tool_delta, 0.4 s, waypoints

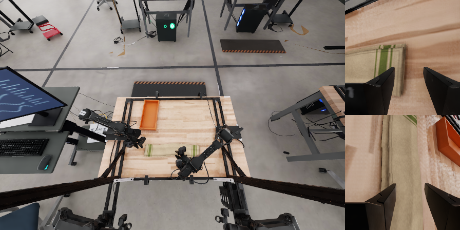R 18 957 97, -63 61 48, -2 -63 77, 35. L -290 965 151, 34 76 -56, -91 41 0, 35. Camera 1029, -1 91 42, 100 2 0

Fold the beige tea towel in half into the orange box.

R517525474502502507501 L501498501499500501501
